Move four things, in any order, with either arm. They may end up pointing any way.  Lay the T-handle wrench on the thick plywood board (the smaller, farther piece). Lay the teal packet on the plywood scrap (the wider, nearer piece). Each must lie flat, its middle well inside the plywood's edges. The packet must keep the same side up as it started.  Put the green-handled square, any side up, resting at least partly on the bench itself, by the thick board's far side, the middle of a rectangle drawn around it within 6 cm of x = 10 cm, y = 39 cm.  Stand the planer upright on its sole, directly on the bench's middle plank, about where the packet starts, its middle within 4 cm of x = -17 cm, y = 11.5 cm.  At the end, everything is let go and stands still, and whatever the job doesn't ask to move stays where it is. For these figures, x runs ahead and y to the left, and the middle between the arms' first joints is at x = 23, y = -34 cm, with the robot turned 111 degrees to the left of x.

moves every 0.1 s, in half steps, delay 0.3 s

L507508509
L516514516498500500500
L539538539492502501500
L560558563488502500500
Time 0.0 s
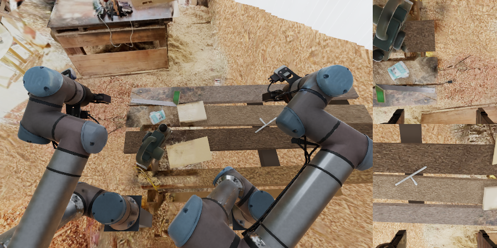C561 R589656366502587549400504497087 L408662366500589545400499501088

L586582588484504500500
L604600608480504500500
L620614622478504501494
L627622629478506501494
L631624633478506501492
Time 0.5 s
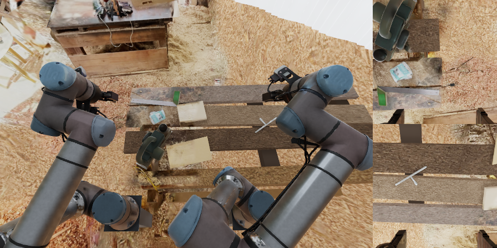C561 R589656366502587549400504497087 L414668373500591542400499502088

L634626634476506501490
L634626634476506501493
L636628636476504501500
L636628636476504501495
L634630636476504501500
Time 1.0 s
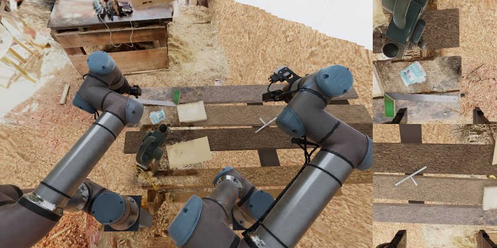C561 R589656366502587549400504497087 L433686392501595530400499505081

L634630634476504501500
L632632635476506501500
L631636633476506501495
L629638631478506501500
L627644627478506501495
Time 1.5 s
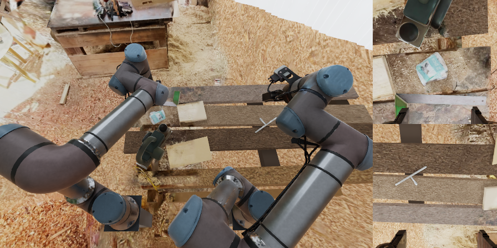C561 R589656366502587549400504497087 L453705412501598518400499508077

L624648624478504501495
L608646607480504502495
L592642591484504502500
L564618563488502501500
L541594541492502501500
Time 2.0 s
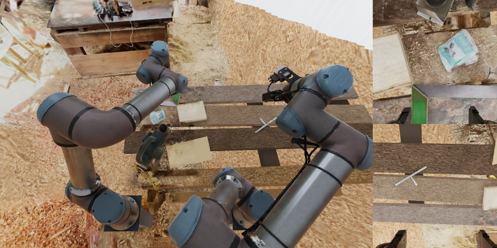C561 R589656366502587549400504497087 L472725432501600506401500511072

L523564523
L512538513
L507522505
L504512503
L502506502
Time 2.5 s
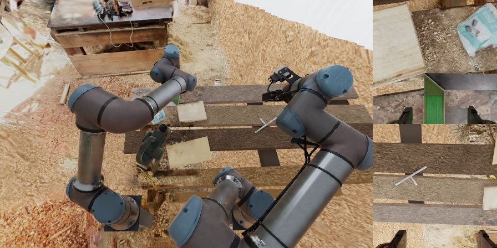C561 R589656366502587549400504497087 L481742442500600500401500512070

L502504502
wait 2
L507510509
L510518517
L512554519
L512586517
L507602511
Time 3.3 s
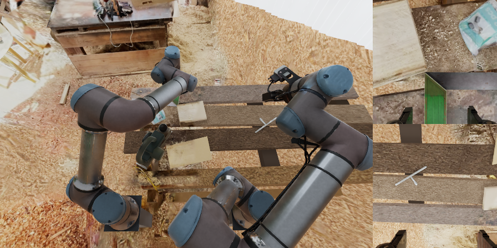C561 R589656366502587549400504497087 L482744442500600500401500512070

L505610507
L502596502
L500578500
L500556498500498500460
L500540498500498500460
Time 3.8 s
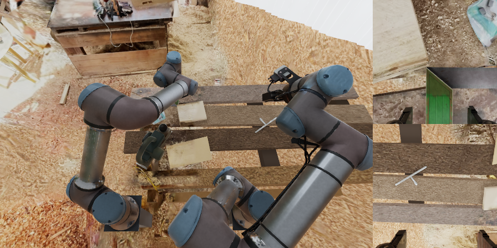C561 R589656366502587549400504497087 L483755445500600500401500512070

L500524498500500500460
L500514498
L500508498500500500460
L500504498500500500460
L497500504500500500460
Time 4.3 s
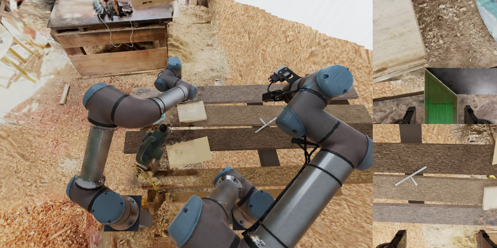C561 R589656366502587549400504497087 L483763445500600500401500512056

L491496511500500500460
L490478517498500500460
L487460524
L490438519
L492420513
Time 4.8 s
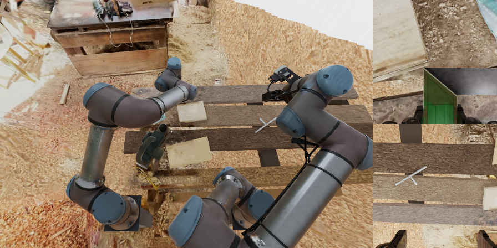C561 R589656366502587549400504497087 L483763445500600500401500512042

L495422509
L497426506
L499448504
L498466502
L498478502
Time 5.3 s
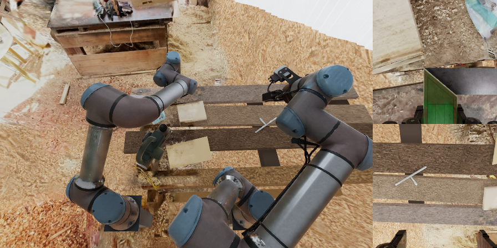C561 R589656366502587549400504497087 L482755448500600499401500512042

L498486500
L500490500
L500492500
L500492500
L500494500
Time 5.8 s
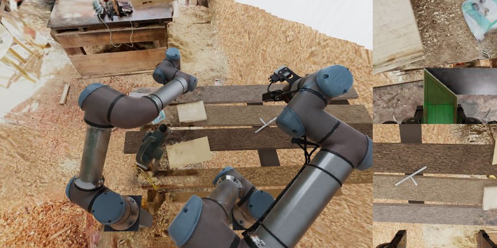C561 R589656366502587549400504497087 L482751448500600499401500512042

L500494500
L500496500
hold
hold
hold
L500490500502504500490
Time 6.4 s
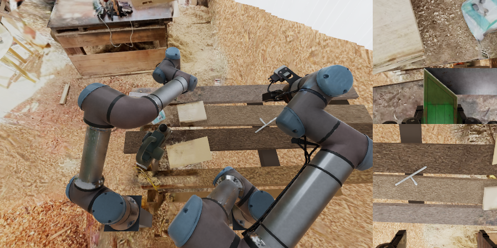C561 R589656366502587549400504497087 L482750448500600499401500512042

L500482502500508500490
L504480503500530500490
L509482505500552500490
L515486508500576500490
L519490510502594500490
L522494511500606500490
L522500511500612500490
L524504511500616502490
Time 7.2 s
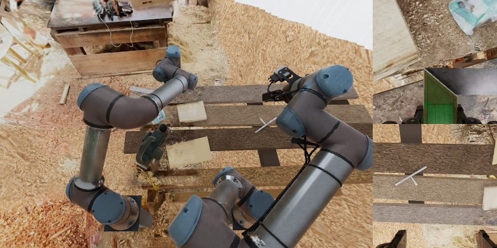C561 R589656366502587549400504497087 L483747448500600500405500530042

L524506511500616502490
L524506511500618500490
L524508511500618500490
L524508511500618500490
L524508511500618500490
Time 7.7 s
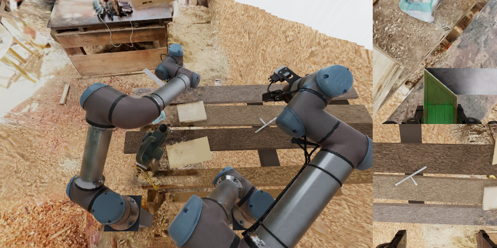C561 R589656366502587549400504497087 L486746450500600500437500577042

L524510511500618500490
L524510511500618502490
L524512511500618502490
L524512511500618502490
L524514511500618502490
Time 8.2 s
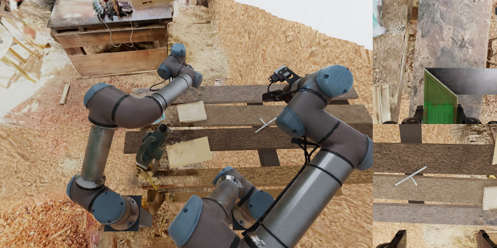C561 R589656366502587549400504497087 L490746452501600500493500600042

L524516511498618500490
L524520511498618500490
L524524511498618500490
L524530511500618500490
L524534511500618500490
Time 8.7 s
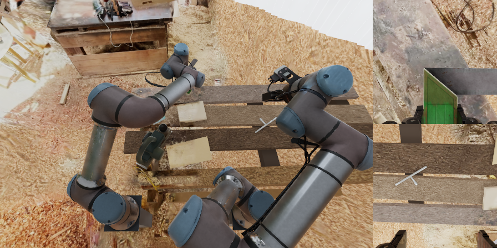C561 R589656366502587549400504497087 L493747453500600500552500585042

L524544511500614500490
L524552511500610500490
L519564510500592500490
L515570508500576500490
L511566505500550500490
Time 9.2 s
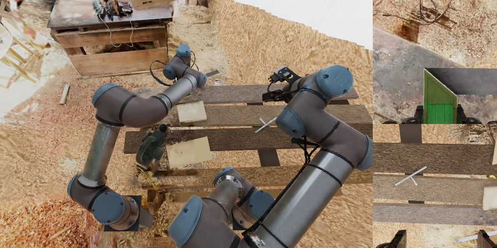C561 R589656366502587549400504497087 L496751455500600500592500539042

L506560503500532500490
L504548500500518500490
L502540500500510502490
L502528498500504502522
L500522498498502502522
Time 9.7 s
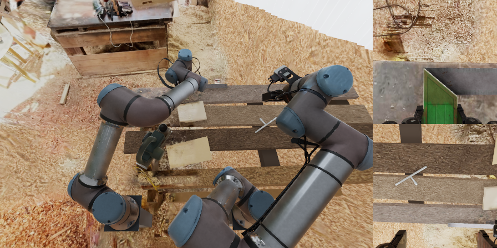C561 R589656366502587549400504497087 L498759456500600500600500504042

L500516498498500500522
L500512498498500500522
L500510500500500500522
L500508500500500500509
L498508500
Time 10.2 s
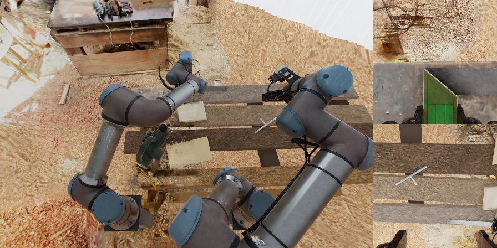C561 R589656366502587549400504497087 L499762456500600500600500502049

L498508500
L498508498
L498508498
L498508498
L498508500
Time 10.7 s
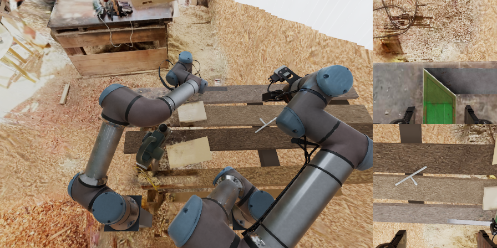C561 R589656366502587549400504497087 L499763456500600500600500502064

L498506500
L500506500
L498506500
L498506500
L498506500
L500506500
L500506500
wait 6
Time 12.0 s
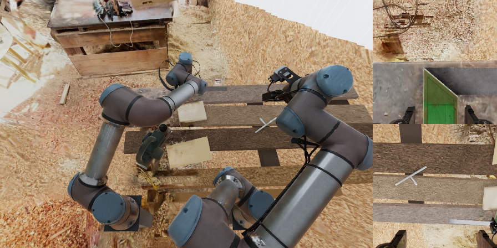C561 R589656366502587549400504497087 L499764456500600500600500502064

hold
L500484500
L498470498
L484442484500480500500
L472416469500460500500
L449408444500426500506
L428412420500398500506
L411424404500378500510
L402436395500366500510
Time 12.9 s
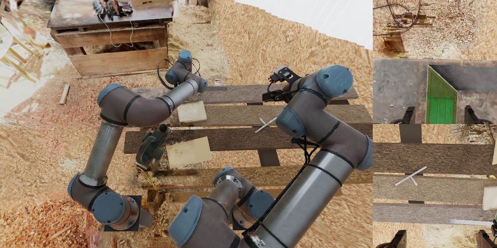C561 R589656366502587549400504497087 L497757454500600500599500512064

L398450390500358500511
L395460388500354500508
L393468386500354500510
L393474384500352500507
L393478384500352500510
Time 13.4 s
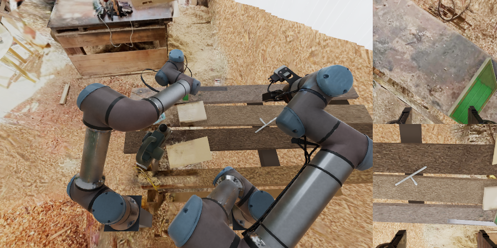C561 R589656366502587549400504497087 L485748441500600500576500565073

L393482384500352500507
L402490395500364500508
L411496404500376500506
L435510428500408500505
L453520449500436500500
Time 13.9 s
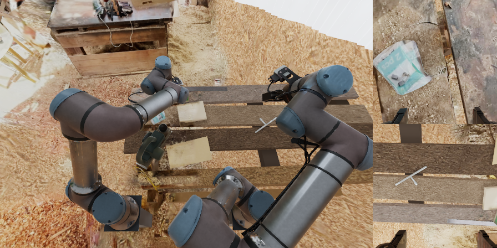C561 R589656366502587549400504497087 L470744424500600500509500600082

L472520469500462500500
L484514484500480500500
L491508491500490500500
L495502495
L498500496
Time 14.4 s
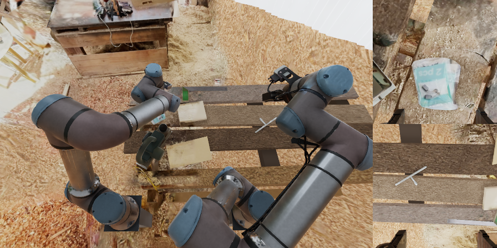C561 R589656366502587549400504497087 L460746414500600500463500593087

hold
hold
hold
hold
hold
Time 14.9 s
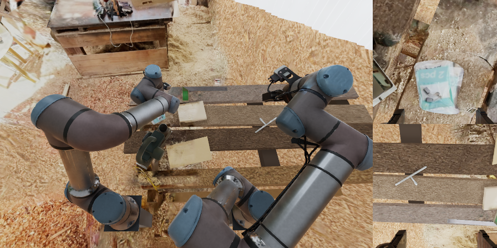C561 R589656366502587549400504497087 L460746413500600500461500592087

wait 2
L498512502
L498526500500502500500
L498558500
L500590500
L500600500
L500600500
L500582498
L500566498
L500548498500502500460
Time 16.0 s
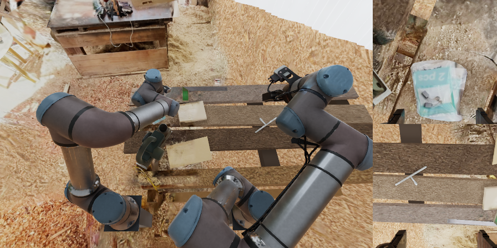C561 R589656366502587549400504497087 L459756413500600500462500592087

L500536498500502500460
L500524498500502500460
L500516498
L500510498500500500460
L500506498498500500460
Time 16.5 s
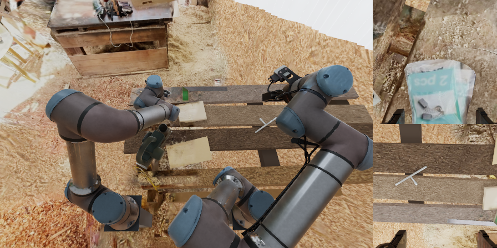C561 R589656366502587549400504497087 L459763413500600500462500593084

L500494498498500500460
L500484498498500500460
L500458498498500500460
L500434500
L500428502
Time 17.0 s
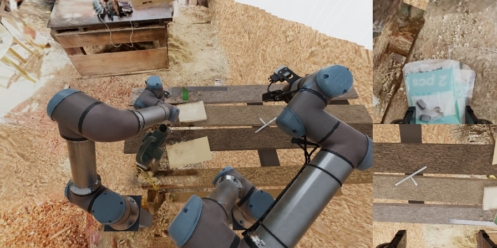C561 R589656366502587549400504497087 L459764413500600500463500593063

L500432502
L500450502
L500468502
L500480502
L500488502
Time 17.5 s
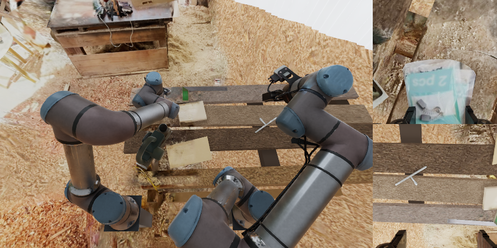C561 R589656366502587549400504497087 L459757413500600499463501593063

L500492502
L500494502
L500496502
L500496502
hold
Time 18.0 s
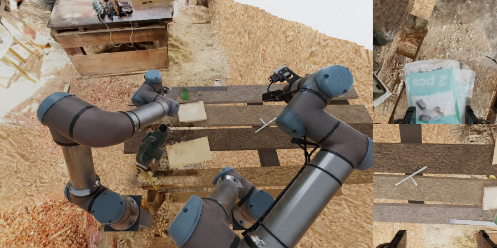C561 R589656366502587549400504497087 L459754413500600499463501593063

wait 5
L500488500
L500474498
L510438487
L519406477
L549392441
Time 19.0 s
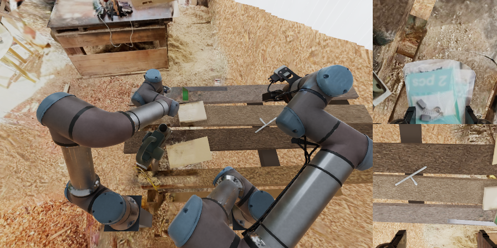C561 R589656366502587549400504497087 L459753413500600500463501593063

L575390410
L601414376
L620442350
L631474335
L638496328
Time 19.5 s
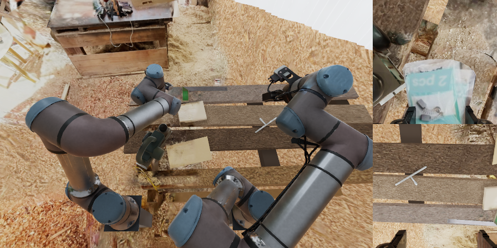C561 R589656366502587549400504497087 L466739406500600500463500593063

L639516323
L639530323
L637548326
L636560328
L624578343
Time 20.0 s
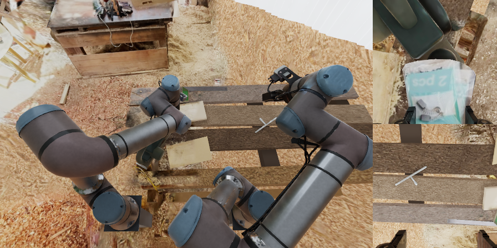C561 R589656366502587549400504497087 L486736381500600500463500593063

L609592359
L582594395
L555594425
L533578454
L517564474
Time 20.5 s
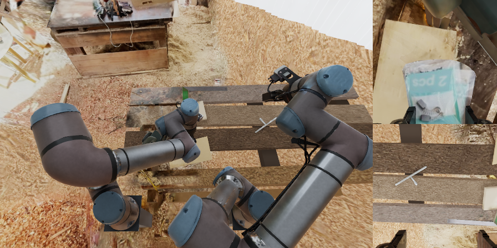C561 R589656366502587549400504497087 L504745360501600500463500593063

L508546485
L503532492
L501522496500500502525
L500514496500500502525
L500510498500500502525
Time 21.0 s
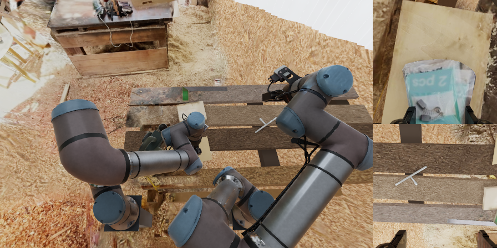C561 R589656366502587549400504497087 L509755352501600500463500593063

L498508498500500502525
L498506498500500500525
L498506498500500500512
L498504498
L498504498
